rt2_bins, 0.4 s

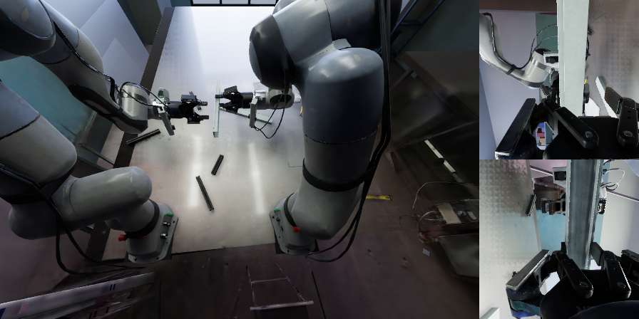R 489 20 202, 2 100 -3, 4 3 100, 45. L 432 66 197, 1 -100 -6, -4 6 -100, 76. Camera -108 -42 704, 49 -5 -87, -4 -100 3

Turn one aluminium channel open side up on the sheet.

0 124 103 143 78 166 78 243 109 140 114 196 172 125 68
